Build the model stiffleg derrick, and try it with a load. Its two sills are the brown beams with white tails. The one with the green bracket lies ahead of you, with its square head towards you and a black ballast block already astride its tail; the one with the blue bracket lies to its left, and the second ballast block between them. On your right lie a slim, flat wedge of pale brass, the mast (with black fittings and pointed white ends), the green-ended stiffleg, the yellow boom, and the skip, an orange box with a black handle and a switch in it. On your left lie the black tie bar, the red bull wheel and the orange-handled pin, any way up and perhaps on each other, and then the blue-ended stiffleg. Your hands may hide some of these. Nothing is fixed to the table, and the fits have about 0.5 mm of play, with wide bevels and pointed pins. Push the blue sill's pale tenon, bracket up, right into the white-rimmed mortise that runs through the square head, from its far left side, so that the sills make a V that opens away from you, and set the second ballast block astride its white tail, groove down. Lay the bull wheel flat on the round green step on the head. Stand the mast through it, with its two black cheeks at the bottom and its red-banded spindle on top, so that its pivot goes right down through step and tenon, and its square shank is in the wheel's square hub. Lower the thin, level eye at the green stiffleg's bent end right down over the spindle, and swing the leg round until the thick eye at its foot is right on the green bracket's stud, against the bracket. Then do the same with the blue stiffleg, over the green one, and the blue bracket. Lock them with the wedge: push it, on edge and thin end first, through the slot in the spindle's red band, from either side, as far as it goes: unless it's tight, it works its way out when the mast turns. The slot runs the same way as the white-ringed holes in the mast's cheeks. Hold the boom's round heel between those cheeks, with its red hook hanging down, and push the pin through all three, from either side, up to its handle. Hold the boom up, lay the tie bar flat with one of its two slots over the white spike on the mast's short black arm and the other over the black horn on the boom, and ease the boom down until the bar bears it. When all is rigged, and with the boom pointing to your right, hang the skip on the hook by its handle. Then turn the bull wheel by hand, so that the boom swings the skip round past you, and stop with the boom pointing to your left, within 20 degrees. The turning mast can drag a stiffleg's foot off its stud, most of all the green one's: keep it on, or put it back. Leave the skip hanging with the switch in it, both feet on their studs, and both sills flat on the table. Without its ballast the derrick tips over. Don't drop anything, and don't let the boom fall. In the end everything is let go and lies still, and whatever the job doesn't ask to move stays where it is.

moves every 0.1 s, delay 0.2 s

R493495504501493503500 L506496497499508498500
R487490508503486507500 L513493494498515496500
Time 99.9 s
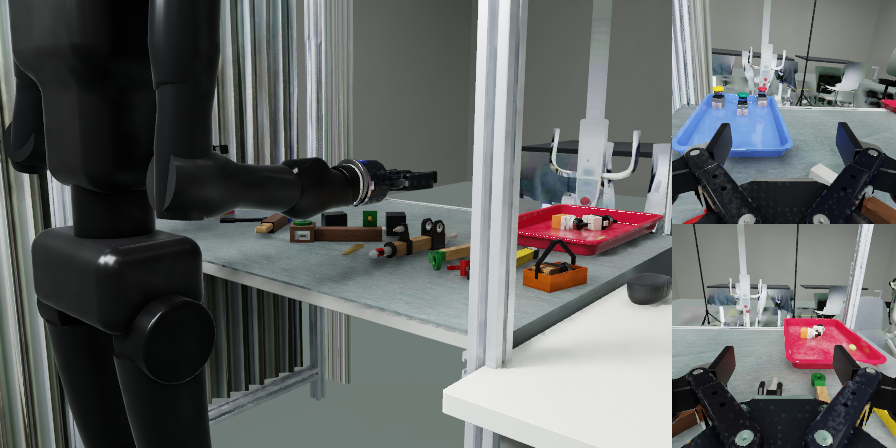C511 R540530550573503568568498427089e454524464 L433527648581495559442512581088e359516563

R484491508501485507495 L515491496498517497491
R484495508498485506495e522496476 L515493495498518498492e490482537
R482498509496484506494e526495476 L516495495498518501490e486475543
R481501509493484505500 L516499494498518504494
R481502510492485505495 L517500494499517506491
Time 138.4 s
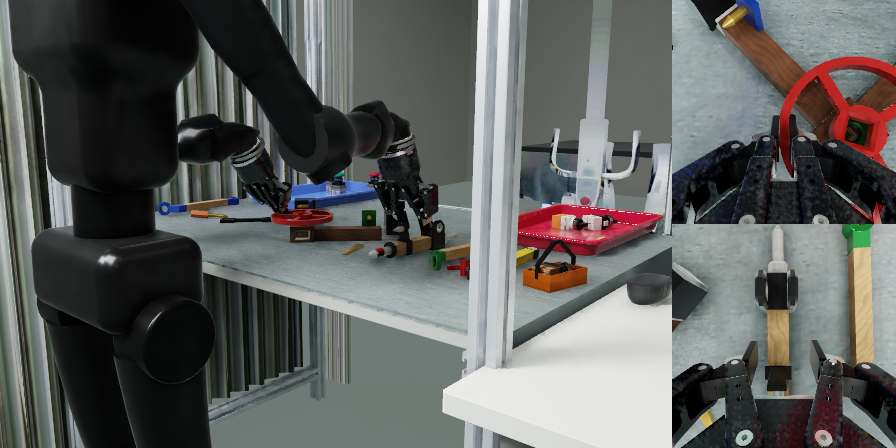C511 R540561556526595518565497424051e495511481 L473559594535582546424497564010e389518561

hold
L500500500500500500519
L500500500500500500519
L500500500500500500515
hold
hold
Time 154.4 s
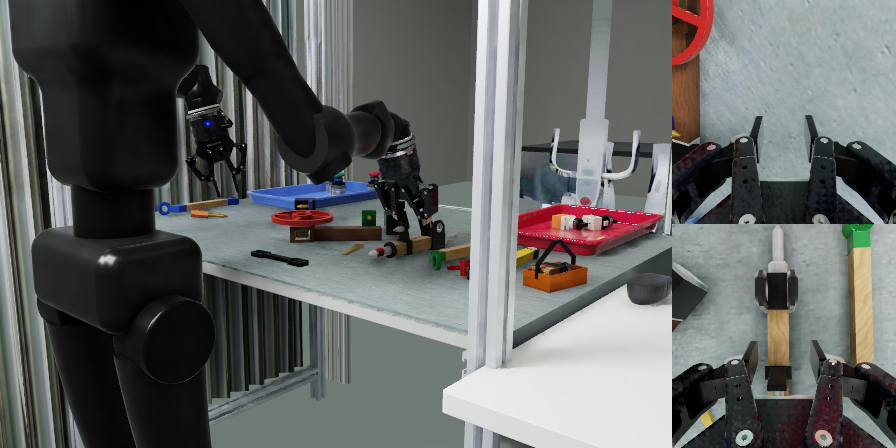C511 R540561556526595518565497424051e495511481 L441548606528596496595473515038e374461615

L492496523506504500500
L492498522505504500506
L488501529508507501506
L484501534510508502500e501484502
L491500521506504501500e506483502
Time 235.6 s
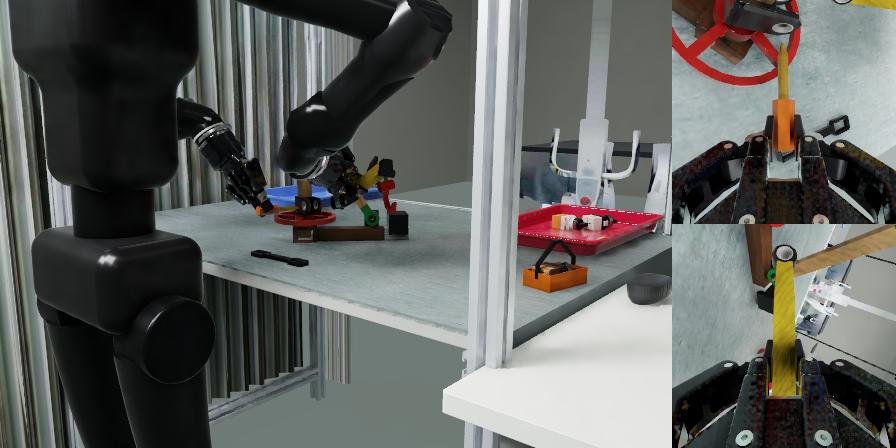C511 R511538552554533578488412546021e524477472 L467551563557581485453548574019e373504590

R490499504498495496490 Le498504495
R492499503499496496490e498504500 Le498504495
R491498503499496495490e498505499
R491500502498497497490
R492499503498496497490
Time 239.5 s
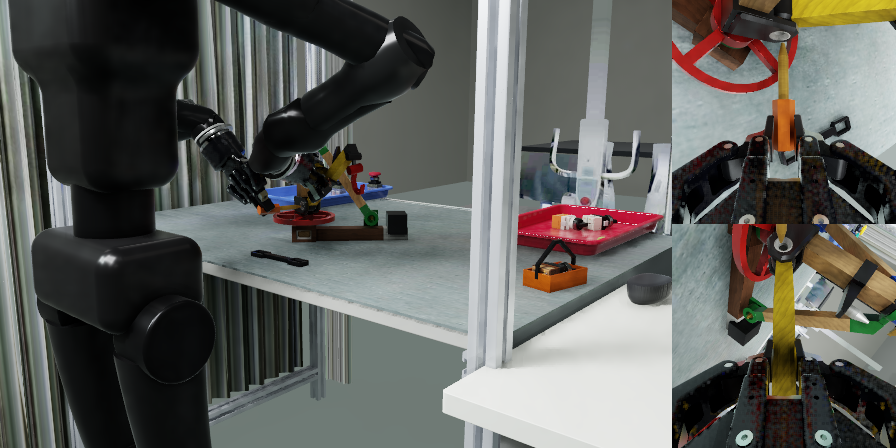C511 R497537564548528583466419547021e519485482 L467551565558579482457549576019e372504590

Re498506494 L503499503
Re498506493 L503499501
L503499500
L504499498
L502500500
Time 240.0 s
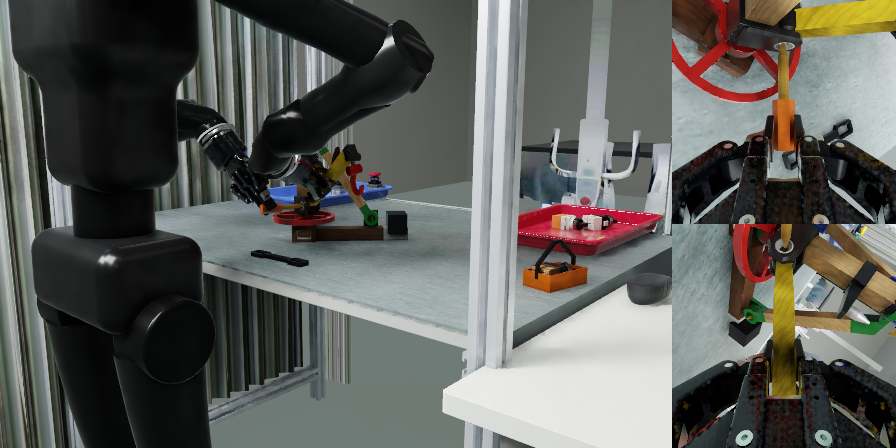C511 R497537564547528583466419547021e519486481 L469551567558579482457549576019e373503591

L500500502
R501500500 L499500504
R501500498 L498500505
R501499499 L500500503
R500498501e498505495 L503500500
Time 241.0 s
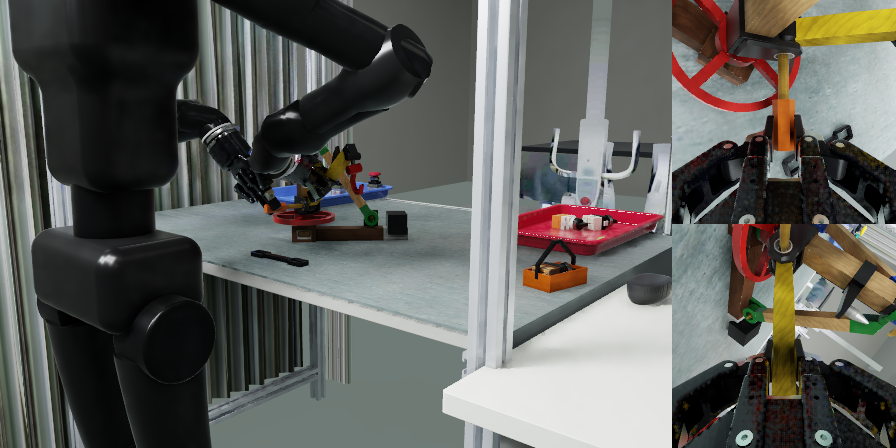C511 R497537564548528583466419547021e518487479 L471551568558579482457549576019e375503591

R500499499 L504500503
L503500502
hold
hold
hold
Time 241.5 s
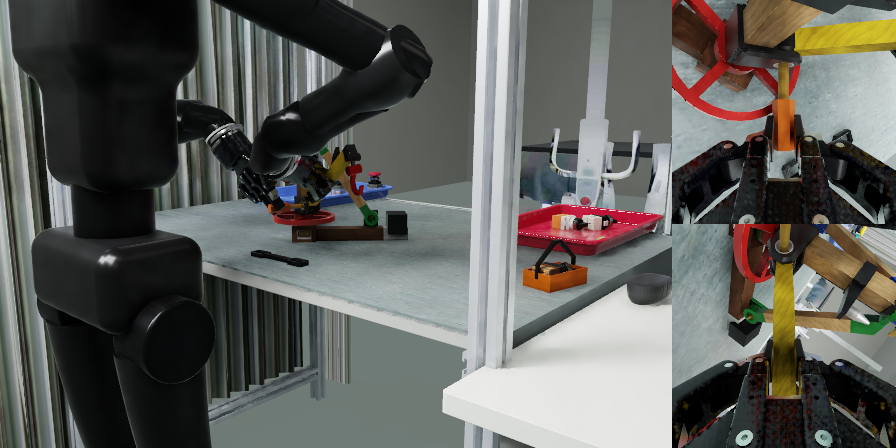C511 R497537564547528583466419547021e518487479 L472551569558579482457549576019e377503591

L508498506
L514497509500501501490
L514496510
L512497508
L511498507
L510498507
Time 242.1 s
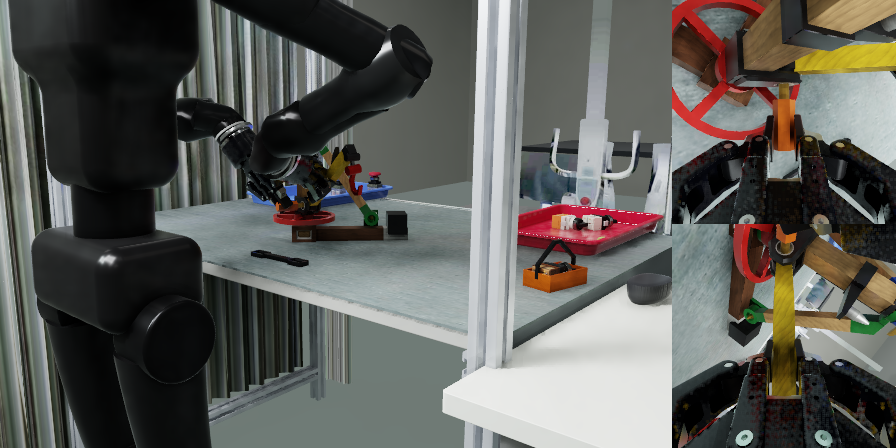C511 R497537564548528583466419547021e518487479 L477551572557580481458549576019e381502592

L510498507
L509498507
L508498507
L506498506
L505497506
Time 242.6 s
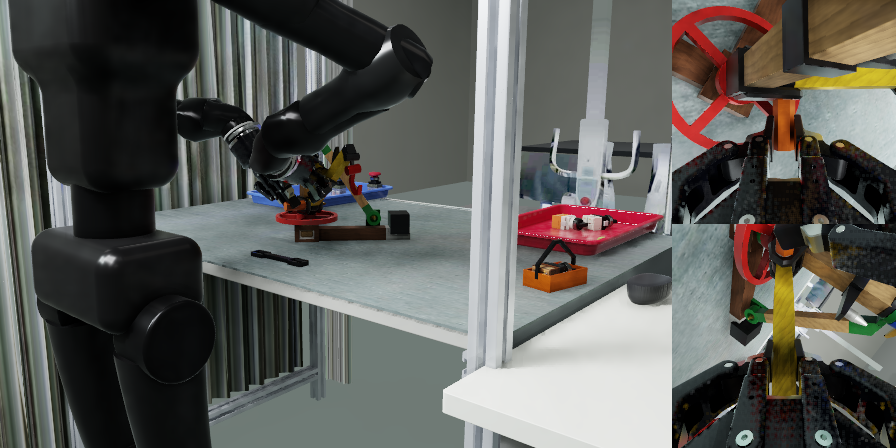C511 R498537564548528583466419547021e519487479 L480551573557580480458549576019e384502592

L504497505
L502498504
L501499503
L501499503
L501499503
L501499503
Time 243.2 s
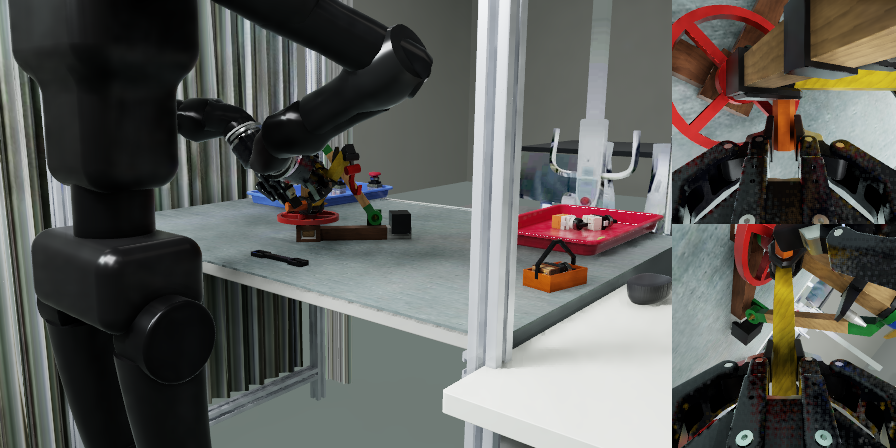C511 R498537564548528583466419547021e519487479 L480551573557580480458549576019e385502592

L501499503
L501499503
L501499503
L501499503
L501499503
L501499503
L501499503
L501499503
L501499503
L501499503
L501499503501500499514
L501499503501500499510
L500500501500500500506
L499501498
L499501498
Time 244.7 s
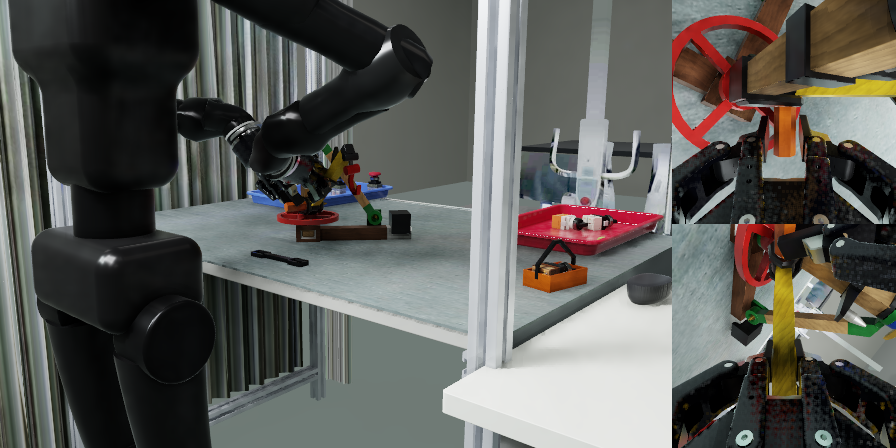C511 R497537564548528583466419547021e518487479 L481550575558579482458548577028e383502593

L499501498
L499501498
hold
L491486499497501499500
L482472499495501498500
L484468496491500495500
L488470487486501493500
L490476485484500492500
L492481487484498492500
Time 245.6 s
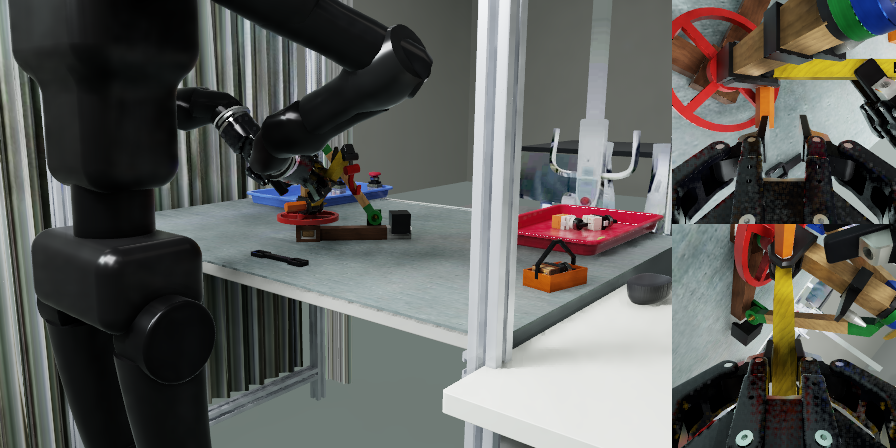C511 R497537564548528583466419547021e518487479 L475538570562572469464562569028e376501593

L494486488484497493500
L496489489484496493500
L498493491484495493505
L499496491484494493505
L501499493484493493505
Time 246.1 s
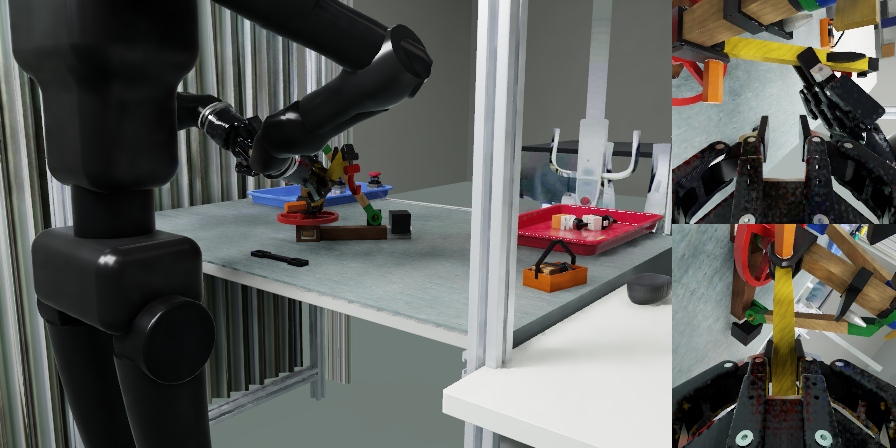C511 R497537564548528583466419547021e518487479 L473530564573550453472584545030e368505587

L502502493484492494500
L503504495485491495500
L504505495485491495500
L505506497485490495500e498515470
L506507498485489496500e500514469
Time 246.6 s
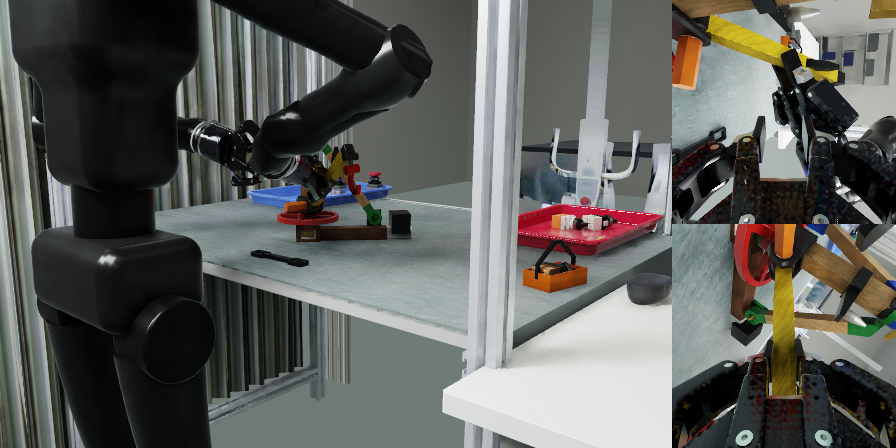C511 R497537564548528583466419547021e518487479 L474530561584527454478596516035e364511576

L507508499484489496500
L507508500485489496500
L508509502486488497500
L509509502486487498500
L510509503486487499500
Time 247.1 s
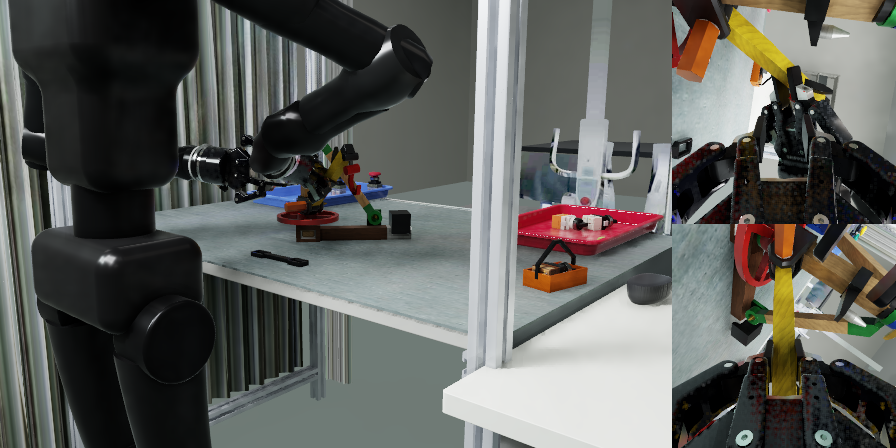C511 R497537564548528583466419547021e518487479 L478533561594509467485598486035e365517563

L510509503486487499500
L511509505486487499500
L511509506487487499500
L511507507488487500500
L510506505490489501500
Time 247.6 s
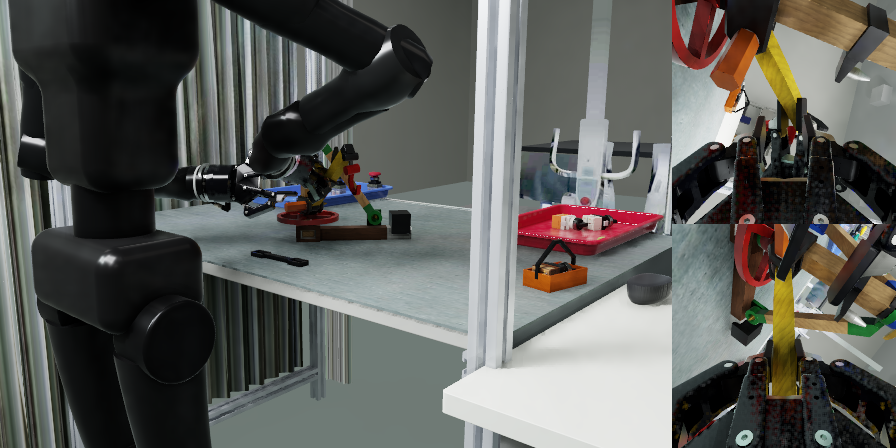C511 R497537564548528583466419547021e518487479 L483538564599502489494591460035e369520551

L508504504492491500500
L506503504493493500500
L505503504494494501500e504500499
L505503505495494501500e503500502
L506503504496495501500
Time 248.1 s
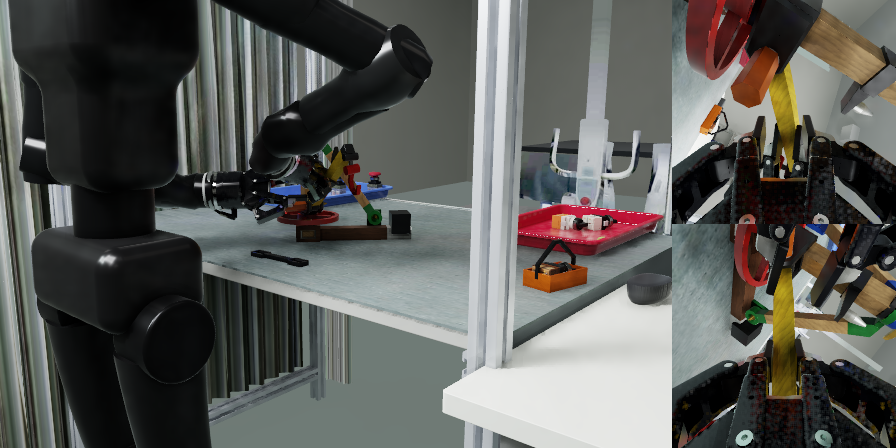C511 R497537564548528583466419547021e518487479 L487540566600502505501584446035e374521544

L506503504496494501500
L504500502497497500500
Le500500504
Le499500505
hold
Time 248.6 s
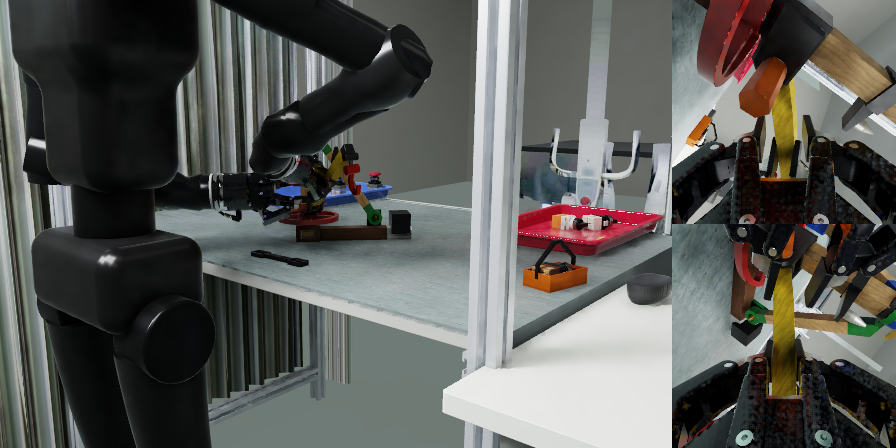C511 R497537564548528583466419547021e518487479 L489541567599503511504581441035e376521543

hold
hold
L507501502
L512500502501499500500
L514497501
L512498500
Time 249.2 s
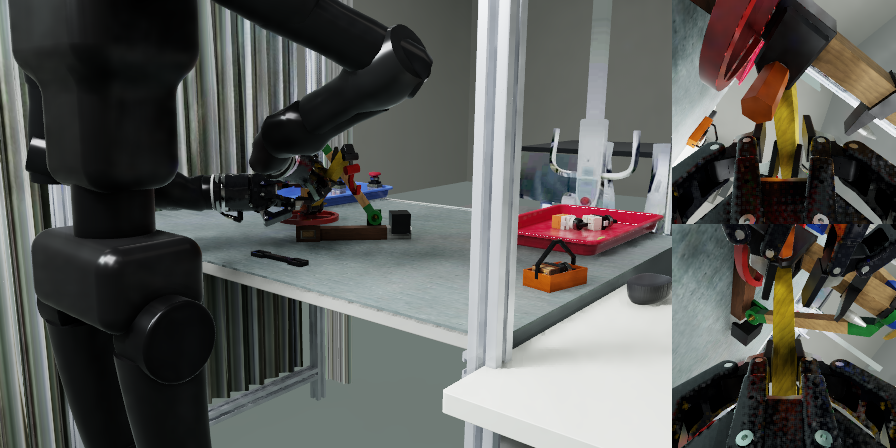C511 R497537564548528583466419547021e518487479 L491541568599504511503581442035e377521545

L507499500e504499513
L505499500e503499515
L506500501
L507499501
L508499501
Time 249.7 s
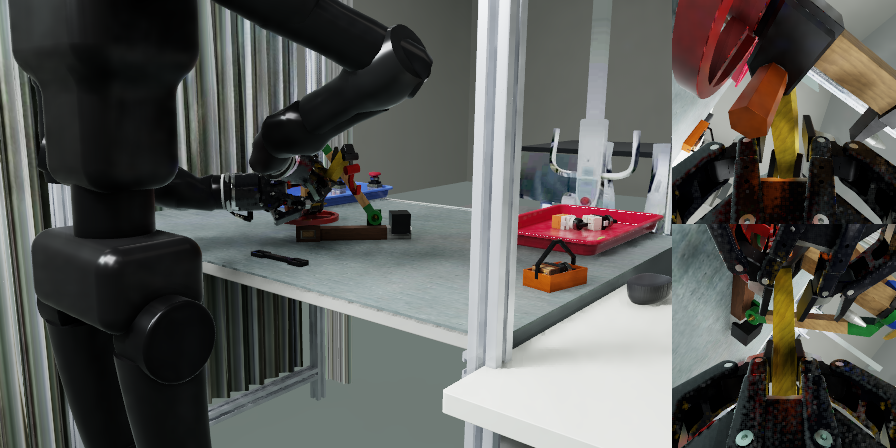C511 R497537564548528583466419547021e518487479 L495541568599504511504582442035e381521548

L507499500
L505498500499499499495e504499509
L502499500499499499495e501499508
L500500499501501500490
L500500500501501500490
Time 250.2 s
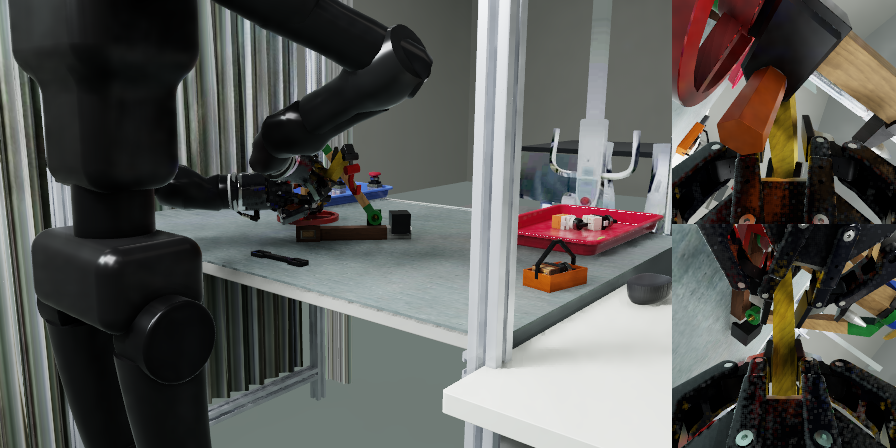C511 R497537564548528583466419547021e518487479 L498541569599503512505581442031e383521550

L500499499500500500490
L500500499500500500490
L500500499500500500495
L500500499500500500495
L500500499500500500495
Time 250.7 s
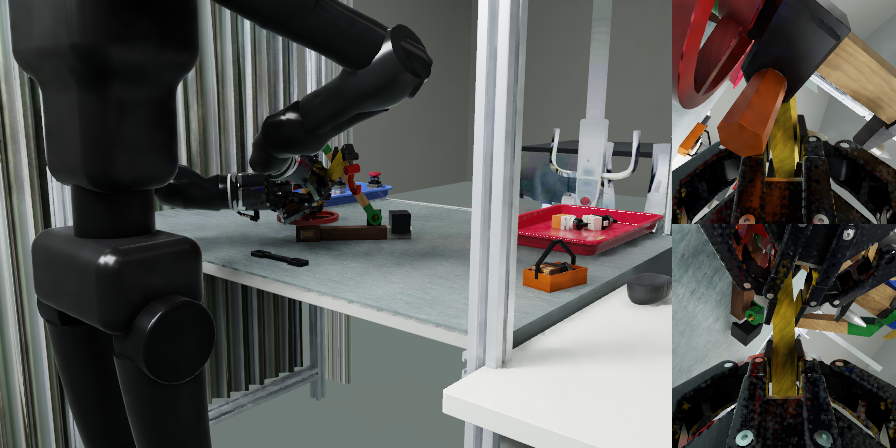C511 R497537564548528583466419547021e518487479 L498541569599503512505581442024e383521551

L500500499500500500505
L500500500
L500500500
R500500500499500500520
R500500500499500500520
R501500501500500500514
L501498501
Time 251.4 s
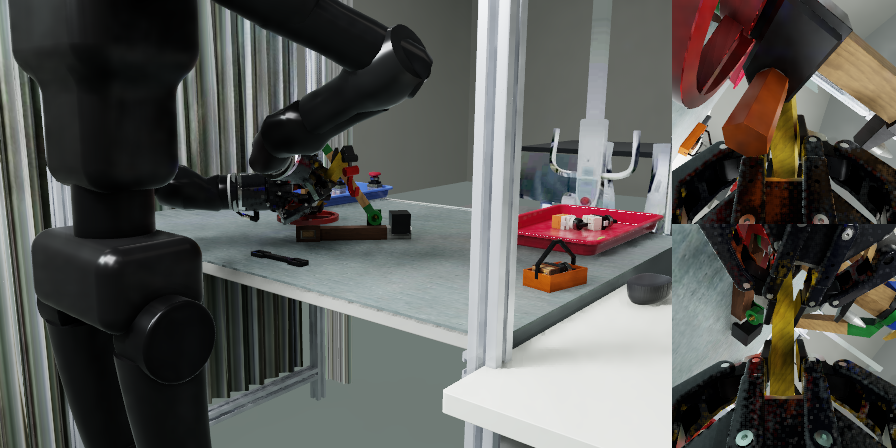C511 R497537564548528583466419547037e519487479 L498541568599504512504581442023e383521551

L501498501
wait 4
R493496487
R485492475499501501500
R488496479
R492504488496502508500e497507487
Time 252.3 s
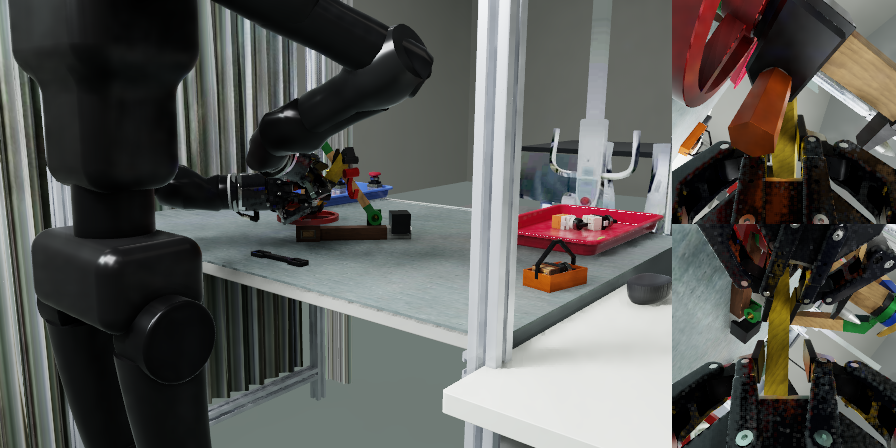C511 R495535560548529583466419548039e518487478 L498541568599504512504581442023e383521551

R493510489493505513500e496509487
R492511490492507515500
R492511492492506515500
R492511494492506515500
R492511494492506515500
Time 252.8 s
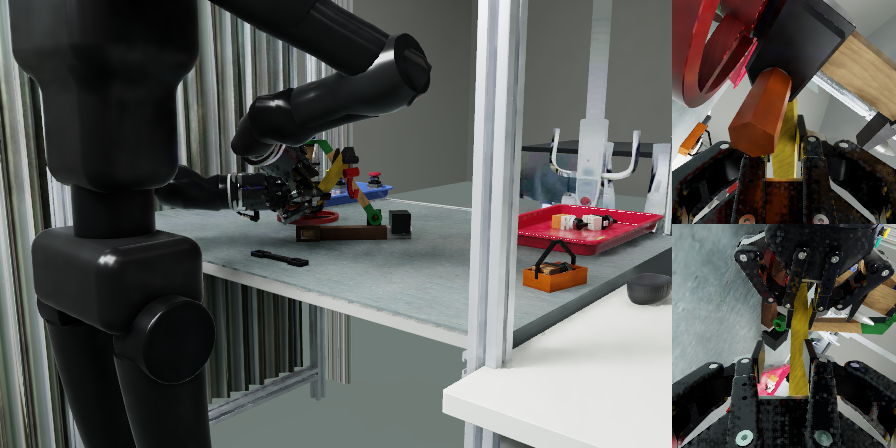C511 R490539554546549574488421560039e517490473 L498541569599503512504581442023e383521551

R492510494493506515500e496506494
R492510494493506515500e496506494
R492512493492506515500
R493511494492506514500
R494511494493506514500
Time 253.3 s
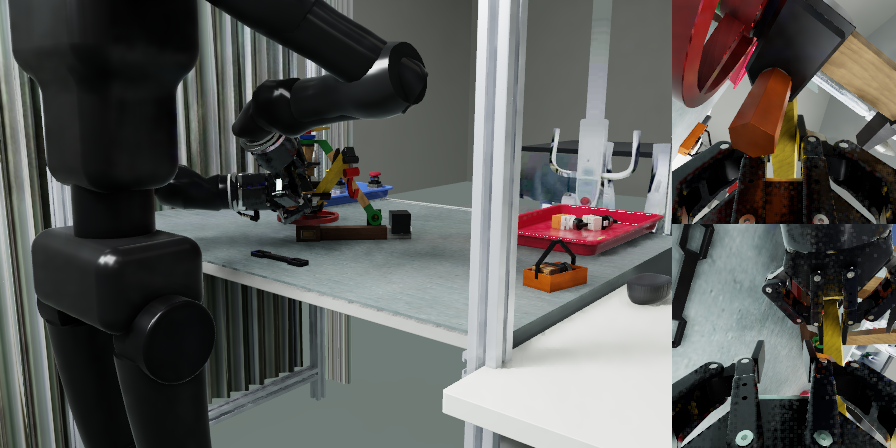C511 R485546551536571560516432571039e516491472 L498541569599503512504581442023e383521551

R493511494493506515500
R494511493492506515496
R495511494492506514500
R495511494492507514500
R495511494492507514500
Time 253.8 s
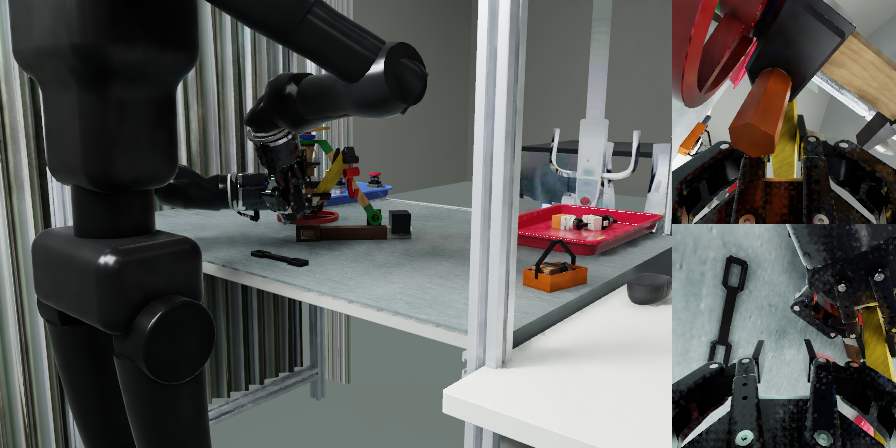C511 R480552547519587545540451577036e516491472 L498541569599503512504581442023e383521551

R494512494492506514500
R494512493492506514500
R498507496495504508500
R499506496496503507500
R496507495495504509500
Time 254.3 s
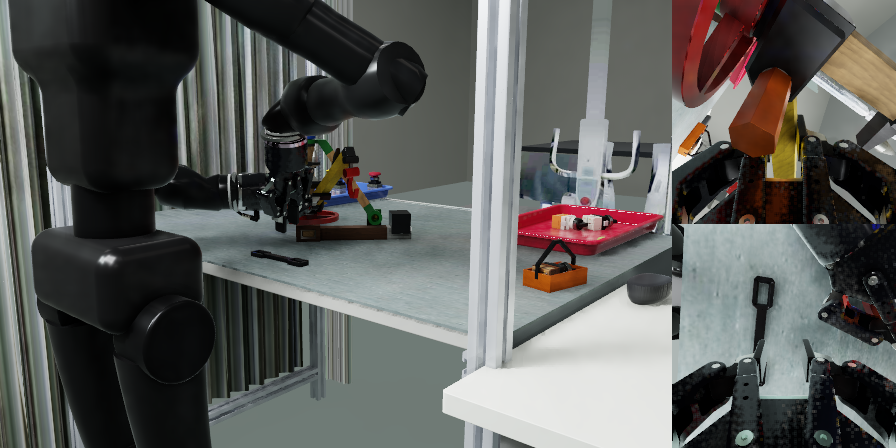C511 R476556544501595532557473578036e516491472 L498541569599503512504581442023e383521551

R498508495495504508500
R498505497497502505500
R498504498497502504500
R497505497497503506500
R497505497497503507500e496505497
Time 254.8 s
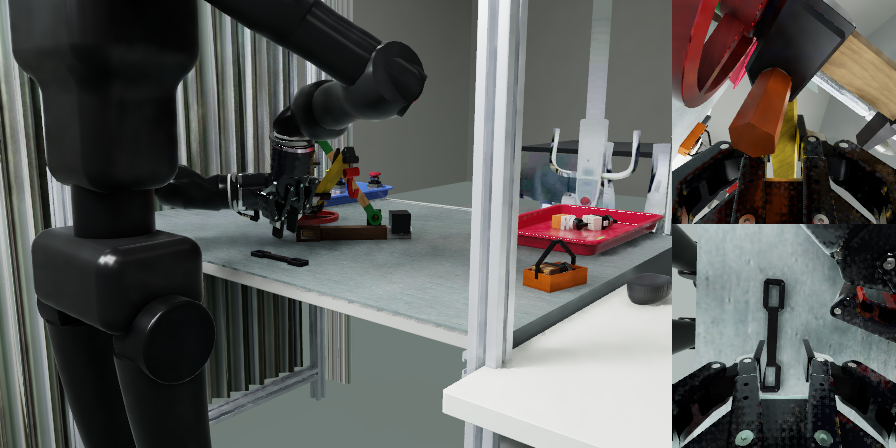C511 R474559543490596525564487576036e516492471 L498541569599503512504581442023e383521551

R497506496496503507500
R497505497497502505500
R499502499
R500501499
hold
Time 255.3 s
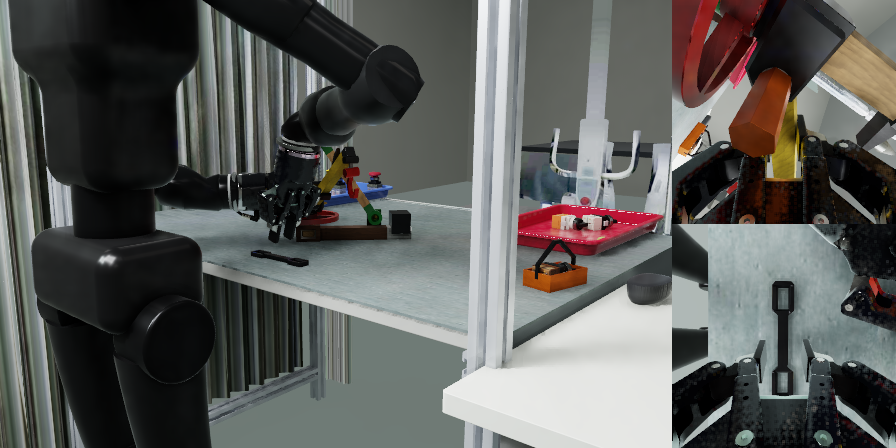C511 R473561542482596521567497574036e515493471 L498541569599503512504581442023e383521551

hold
R498511501
R496522503
R494522502
R494518501
R496509500500501500493
